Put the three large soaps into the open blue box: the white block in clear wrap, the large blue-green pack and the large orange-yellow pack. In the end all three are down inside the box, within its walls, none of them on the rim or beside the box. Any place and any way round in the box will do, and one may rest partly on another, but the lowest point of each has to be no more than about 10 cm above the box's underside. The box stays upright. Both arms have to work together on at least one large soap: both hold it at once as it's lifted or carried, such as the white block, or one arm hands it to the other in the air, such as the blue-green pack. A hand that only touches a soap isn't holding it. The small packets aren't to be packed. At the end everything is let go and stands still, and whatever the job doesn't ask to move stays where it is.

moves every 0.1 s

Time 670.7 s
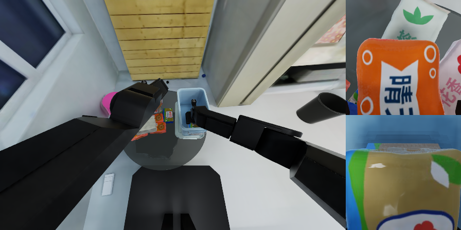C559 R531660333498598520600500508059e587583284 L461654373465588531566499575083e461570300

R500500500500500500520 L500501500500500500460e502494504
R500500500500500500517 L498501497498499500463
L500500500500500500480
L500500500500500500480
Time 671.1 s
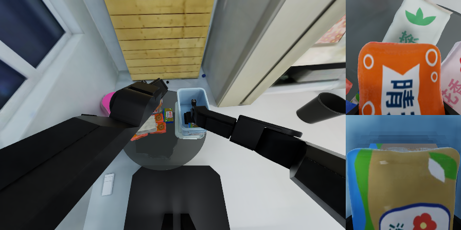C559 R531660333498598520600500508076e587583284 L460654373465589530565500576059e461570300

L501501501500500500480e501498502
Le501497502
R501485500 L500482499
R501469500 L501463499
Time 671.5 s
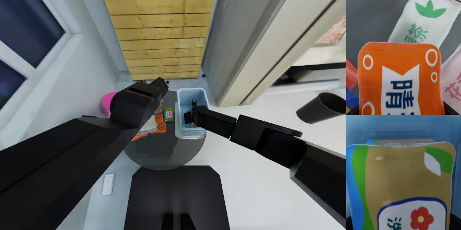C559 R531658332499598518600500507076e587582285 L461654369465591523564505576059e460572299

R498452504502498501500 L506452508508504500490e477536474
R503448505503498500500 L501439515511506501490
R503453502503498500500 L502440521515512502490
R501458500502498500500 L509456515514515500490
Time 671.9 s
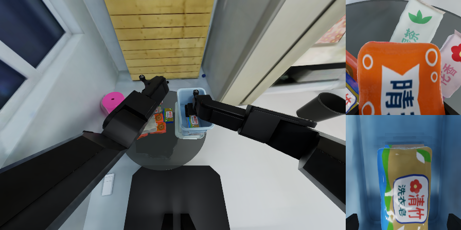C559 R530639334498598519600501506076e592575290 L462640369468589531570500571059e452583290

R501467499 L511475505510514500490
R503466500e510485506 L509485498508513501490
R505464499e511482508 L507484499509514501490
R504467500 L506481502510513501490
